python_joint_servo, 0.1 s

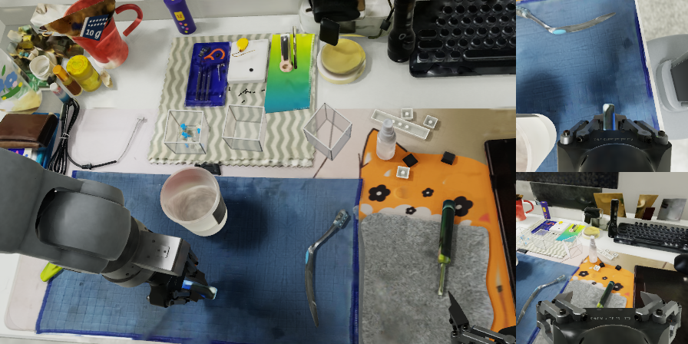R joints -122 72 72 134 20 -31 -39, 297 -344 172, 78 23 -59, 28 -96 0, 102. L joints 149 68 -67 -110 -70 29 6, 301 42 14, -4 -21 -98, -98 19 0, 19. Camera 148 -198 855, 38 18 -91, 7 -98 -17
right.servo_j([-2.121, 1.251, 1.250, 2.336, 0.355, -0.544, -0.673])
right.gripper.move(0.102)
left.servo_j([2.605, 1.195, -1.164, -1.927, -1.216, 0.510, 0.111])
left.gripper.move(0.019)

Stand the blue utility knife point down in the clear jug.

left.servo_j([2.605, 1.193, -1.164, -1.927, -1.215, 0.510, 0.110])
left.gripper.move(0.000)
